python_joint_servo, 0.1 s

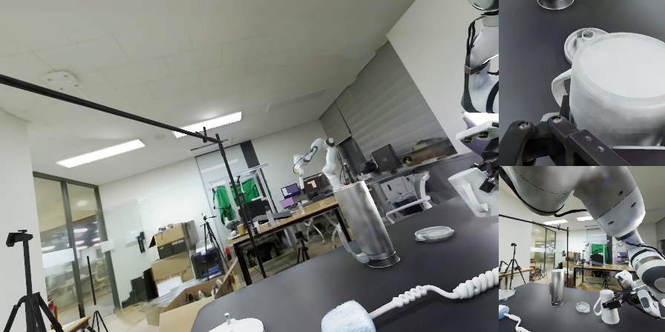R joints -32 65 -4 -68 55 98 46, 649 -209 92, 21 81 -56, 96 -28 -4, 81. Camera 21 411 263, 98 -3 21, 5 -94 -34
arm.servo_j([-0.567, 1.132, -0.062, -1.187, 0.965, 1.708, 0.801])
arm.gripper.move(0.081)

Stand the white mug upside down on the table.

arm.servo_j([-0.637, 1.204, 0.006, -1.150, 1.047, 1.657, 0.756])
arm.gripper.move(0.040)
